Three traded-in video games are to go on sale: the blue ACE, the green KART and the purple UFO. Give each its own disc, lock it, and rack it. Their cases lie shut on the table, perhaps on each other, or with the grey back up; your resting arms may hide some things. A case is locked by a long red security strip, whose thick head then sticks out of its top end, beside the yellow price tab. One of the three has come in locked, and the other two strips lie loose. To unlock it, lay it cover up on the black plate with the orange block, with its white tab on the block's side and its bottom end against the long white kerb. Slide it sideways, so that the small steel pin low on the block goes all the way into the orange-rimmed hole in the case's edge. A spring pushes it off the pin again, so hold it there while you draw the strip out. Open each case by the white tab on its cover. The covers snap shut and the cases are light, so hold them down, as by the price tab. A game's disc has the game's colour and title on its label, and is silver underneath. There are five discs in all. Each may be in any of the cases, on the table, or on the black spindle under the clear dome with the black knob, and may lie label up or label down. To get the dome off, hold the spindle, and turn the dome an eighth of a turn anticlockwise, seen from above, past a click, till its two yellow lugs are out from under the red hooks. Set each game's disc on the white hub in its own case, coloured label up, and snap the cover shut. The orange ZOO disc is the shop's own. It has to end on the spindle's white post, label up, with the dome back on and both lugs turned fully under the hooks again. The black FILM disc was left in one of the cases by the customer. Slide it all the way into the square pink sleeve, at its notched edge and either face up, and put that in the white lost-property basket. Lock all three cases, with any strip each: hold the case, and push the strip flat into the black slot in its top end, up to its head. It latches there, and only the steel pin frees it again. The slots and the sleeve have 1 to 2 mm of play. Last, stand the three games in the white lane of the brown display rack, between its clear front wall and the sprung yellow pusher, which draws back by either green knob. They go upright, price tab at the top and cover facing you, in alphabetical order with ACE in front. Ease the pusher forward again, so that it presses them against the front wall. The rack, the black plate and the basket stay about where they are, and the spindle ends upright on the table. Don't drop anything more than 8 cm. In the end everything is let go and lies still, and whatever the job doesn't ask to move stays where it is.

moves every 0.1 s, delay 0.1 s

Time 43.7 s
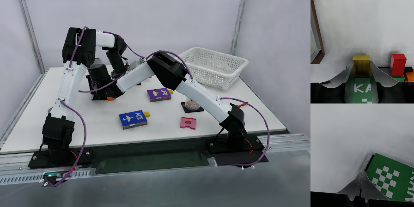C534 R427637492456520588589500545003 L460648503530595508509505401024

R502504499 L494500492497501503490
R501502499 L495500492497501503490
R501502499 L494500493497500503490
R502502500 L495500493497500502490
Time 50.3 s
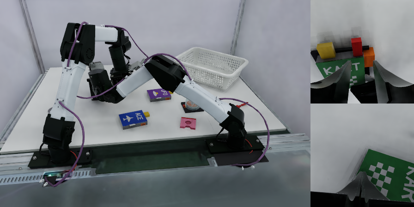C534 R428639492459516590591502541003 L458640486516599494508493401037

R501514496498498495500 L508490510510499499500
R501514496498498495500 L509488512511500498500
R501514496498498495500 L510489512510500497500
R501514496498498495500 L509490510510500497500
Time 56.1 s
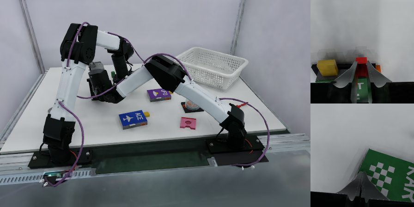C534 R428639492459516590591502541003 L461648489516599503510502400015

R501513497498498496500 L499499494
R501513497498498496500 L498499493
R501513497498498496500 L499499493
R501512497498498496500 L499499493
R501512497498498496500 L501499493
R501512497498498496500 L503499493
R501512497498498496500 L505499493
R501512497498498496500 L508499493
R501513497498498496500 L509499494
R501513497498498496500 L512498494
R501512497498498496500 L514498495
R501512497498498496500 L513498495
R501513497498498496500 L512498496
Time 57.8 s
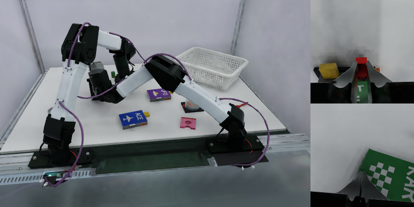C534 R428639492459516590591502541003 L463648489516599504509503400015

R501512497498498496500 L505499496
R501513497498498496500 L503499496
R501513497498498496500 L503499496
R501513497498498496500 L503499497
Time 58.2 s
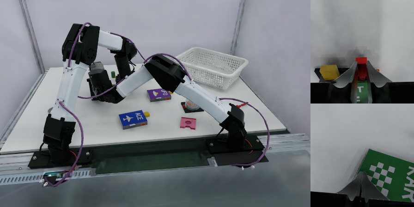C534 R428639492459516590591502541003 L464648489515599505509503400015

R501513497498498496500 L503499497
R501513497498498496500 L503499497
R501513497498499496500 L503499497
R501513497498499496500 L503499497
R501513497498498496500 L502499497
R501513497498498496500 L500499497
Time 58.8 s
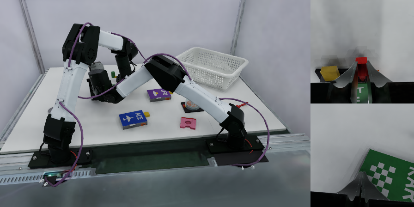C534 R427639491459516590591502541003 L465648488515599505508504400015

R501513498498499496500 L499500498
R501513498498499496500 L499500498
R501513498498499496500 L499500498
R501513498498499496500 L499500498
R501513498498499496500 L499500498
R501513498498499496500 L499500498
R501513498498499496500 L498500498
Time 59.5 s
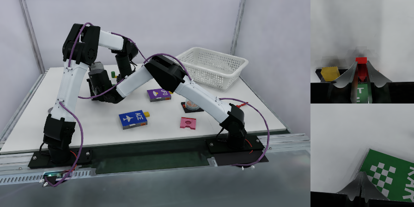C534 R427639491459516590591502541003 L465648488516599505508504400015

R501513497498499496500 L498500498
R501513497498499496500 L498500498
R501513498498499496500 L497500498
R501513498498499496500 L502500501501499499490
R501513498498499496500 L507499504502499498490
R501513498498499496500 L512498503502499498490
R501513498498499496500 L516498503502499498490
R501513498498499496500 L522498504
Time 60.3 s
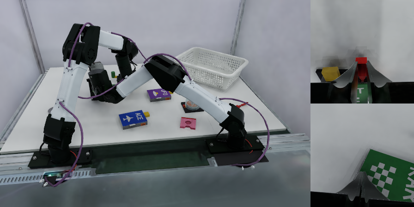C534 R427639491459516590591502541003 L466648488517598505509503401015

R502513498498499496500 L527499504
R502513498498499496500 L531499506503500499490
R502513498498499496500 L533498506504501498490
R502513499498499496500 L526500506504501499490
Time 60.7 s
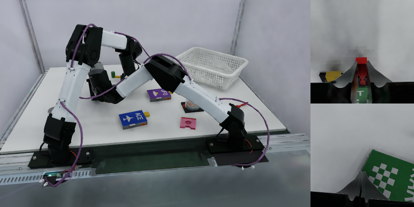C534 R427639491458516590591502542003 L472647488518598505510503401016

R503513500498499495500 L512503508
R503513500498499495500 L505506510503500502490
R504513500498500495500 L502509511503500503490
R504513500498500495500 L503511515504501503490
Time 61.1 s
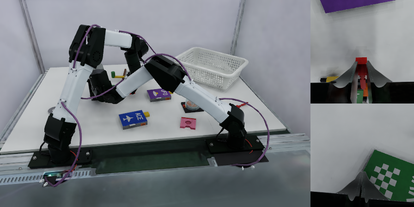C534 R427639491458516589591503542003 L478644485520598502511500401015

R504513500498500495500 L505512519506502503490
R504512500498500495500 L507511521507503502490
R504513500498500495500 L504510521508503502490
R504513500498500495500 L501509521508503502490
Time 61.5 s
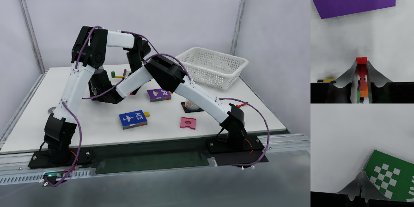C534 R427639491458516589591503542003 L480644485520598500512498401016

R504513500498500495500 L499510520508503502490
R504512500498500495500 L498510521508503502490
R504512500498500495500 L499510522508503502490
R504513500498500495500 L499510522508503502490
R504513500498500495500 L499509521508503502490
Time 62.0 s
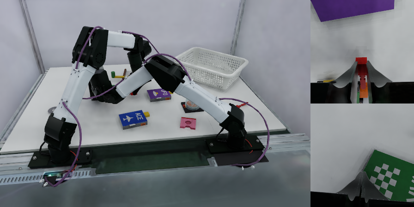C534 R427639491458516589591503542003 L481645485519598500512498401016

R504513500498500495500 L498505519508503501490
R504513500498500495500 L499501517508502501490
R504513500498500495500 L499499513506501500490
R504513500498500495500 L498499508503500500490
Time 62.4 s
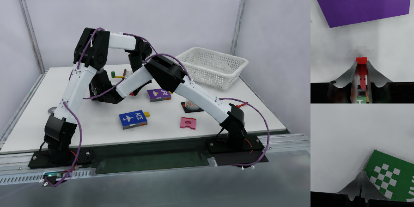C534 R427639491458516589591503542003 L481647488518598504509503400016

R504513500498500495500 L498499503
R504513500498500495500
R504512500498500495500
R504513500498500495500
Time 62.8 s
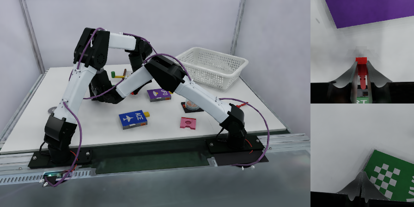C534 R427639491458516589591503542003 L481647490518598506508505400016

R504513500498500495500
R504513500498500495500
R504513500498500495500
R504513500498500495500
R504513500498500495500
R504512500498500495500
R504513500498500495500
R504507500498500494500 L499495496
R505501500497500493500 L498491494498500501490
R505491500497500493500 L499478502504500498490
R506480500497500493500 L501466511510500494490
R506470500498500494500 L492452516514499493490
R506459500499500495500 L484437519518499492490
